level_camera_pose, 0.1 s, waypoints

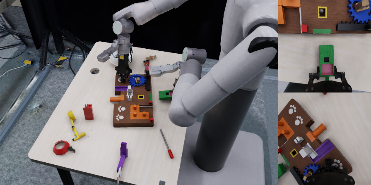R -77 938 977, -3 91 -42, -75 26 61, 0. L 168 946 897, -20 97 12, -5 -13 99, 40. Camera 984, 0 72 69, 100 0 0
R481735494497591458425526561000 L542737474480597512495487599040

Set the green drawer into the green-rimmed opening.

R481735494497591458424526560000 L536739473474596504498496600000
